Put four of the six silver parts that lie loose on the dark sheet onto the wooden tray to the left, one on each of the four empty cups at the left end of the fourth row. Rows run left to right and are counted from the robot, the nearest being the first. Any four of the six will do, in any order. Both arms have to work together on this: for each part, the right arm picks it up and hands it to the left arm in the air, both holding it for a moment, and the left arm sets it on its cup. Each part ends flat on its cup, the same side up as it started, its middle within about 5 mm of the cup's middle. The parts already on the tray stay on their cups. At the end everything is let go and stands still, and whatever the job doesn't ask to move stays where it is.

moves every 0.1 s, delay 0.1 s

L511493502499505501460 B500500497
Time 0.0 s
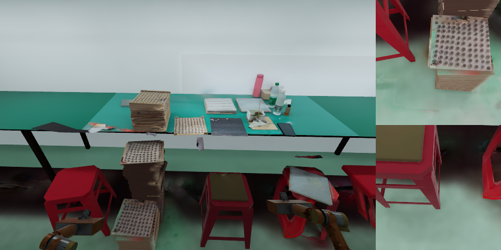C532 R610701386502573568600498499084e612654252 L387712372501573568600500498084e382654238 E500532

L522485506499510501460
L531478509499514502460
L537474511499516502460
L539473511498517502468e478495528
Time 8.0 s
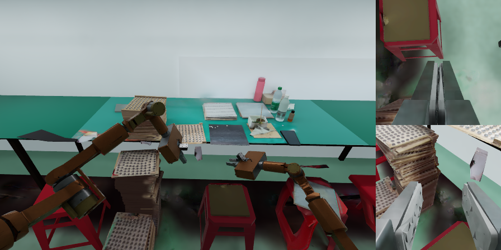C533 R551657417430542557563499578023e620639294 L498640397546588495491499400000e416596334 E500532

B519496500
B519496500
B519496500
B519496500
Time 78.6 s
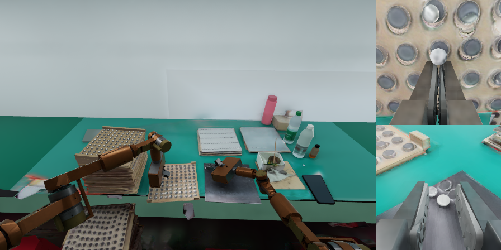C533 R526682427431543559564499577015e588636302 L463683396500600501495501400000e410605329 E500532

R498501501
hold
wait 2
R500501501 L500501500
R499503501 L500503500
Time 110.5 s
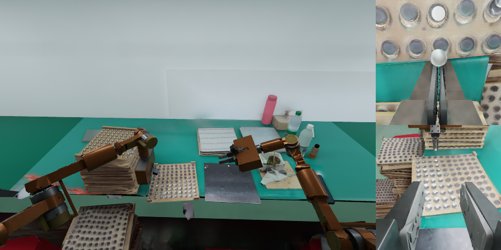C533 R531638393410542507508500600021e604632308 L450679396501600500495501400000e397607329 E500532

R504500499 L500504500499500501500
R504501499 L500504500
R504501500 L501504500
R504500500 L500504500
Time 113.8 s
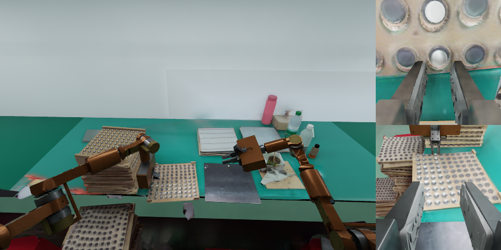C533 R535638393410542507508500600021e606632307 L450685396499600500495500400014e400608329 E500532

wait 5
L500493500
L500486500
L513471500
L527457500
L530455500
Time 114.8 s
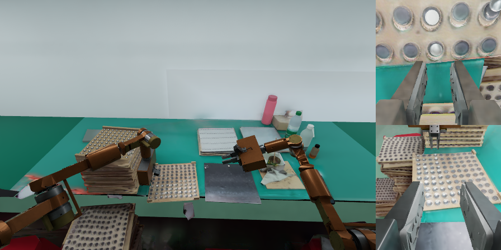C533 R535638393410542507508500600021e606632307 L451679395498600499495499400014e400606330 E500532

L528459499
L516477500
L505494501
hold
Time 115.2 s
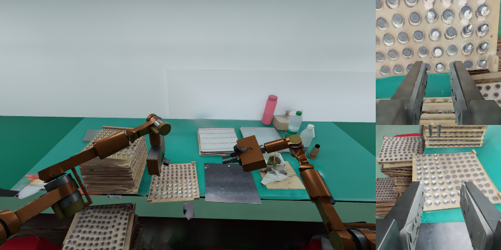C533 R535638393410542507508500600021e606632307 L464663395500600500494500400014e407599333 E500532

hold
hold
hold
hold
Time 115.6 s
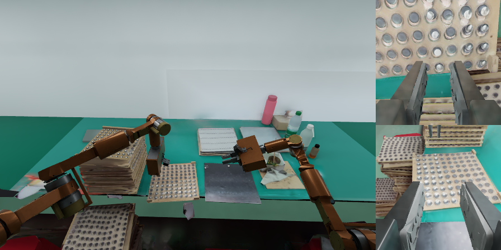C533 R535638393410542507508500600021e606632307 L464663395500600499494499400014e407599333 E500532

hold
hold
hold
hold
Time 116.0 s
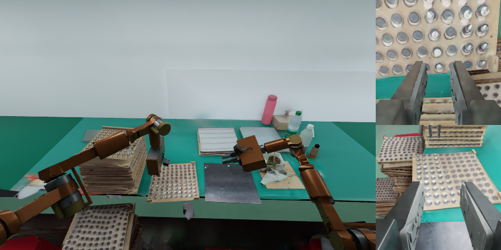C533 R535638393410542507508500600021e606632307 L464663395500600499494499400014e407599333 E500532

hold
hold
hold
hold
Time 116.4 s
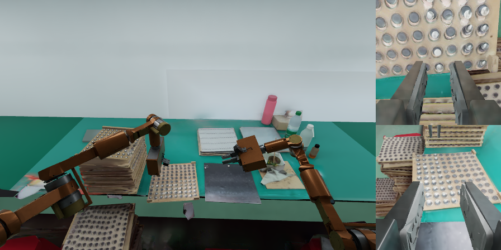C533 R535638393410542507508500600021e606632307 L463663395500600499494499400014e407599333 E500532

done
